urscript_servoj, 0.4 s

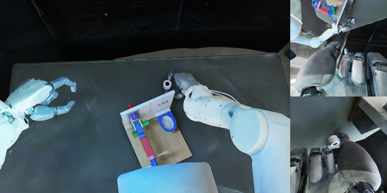R joints 95 -6 -68 61 -12 -35 -1, 579 -76 12, 19 45 -87, -93 37 -1, 49, tips -47 -66 201, -43 -123 200, -20 -77 98, -1 -80 91, 17 -86 81. L joints 115 -88 -23 106 -74 9 21, 437 244 335, 10 -72 -68, 97 -9 23, 26, tips -46 81 195, -44 114 195, -20 75 101, 1 78 94, 18 84 83. Camera 176 51 1037, 33 -2 -94, -6 -100 0
servoj([1.6547, -0.1089, -1.1855, 1.0707, -0.2127, -0.6161, -0.0253]) # right
rq_move(125) # right
set_thumb([-0.047, -0.066, 0.201]) # right
set_index([-0.043, -0.123, 0.200]) # right
set_middle([-0.020, -0.077, 0.098]) # right
set_ring([-0.001, -0.080, 0.091]) # right
set_little([0.017, -0.086, 0.081]) # right
servoj([2.0057, -1.5348, -0.4006, 1.8448, -1.2907, 0.1535, 0.3694]) # left
rq_move(185) # left
set_thumb([-0.046, 0.081, 0.195]) # left
set_index([-0.044, 0.114, 0.195]) # left
set_middle([-0.020, 0.075, 0.101]) # left
set_ring([0.001, 0.078, 0.094]) # left
set_little([0.018, 0.084, 0.083]) # left

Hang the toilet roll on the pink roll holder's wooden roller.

servoj([1.6245, -0.1253, -1.1363, 1.0443, -0.2720, -0.6026, -0.0513]) # right
rq_move(117) # right
rq_move(178) # left
set_thumb([-0.045, 0.081, 0.195]) # left
set_ring([0.000, 0.078, 0.094]) # left
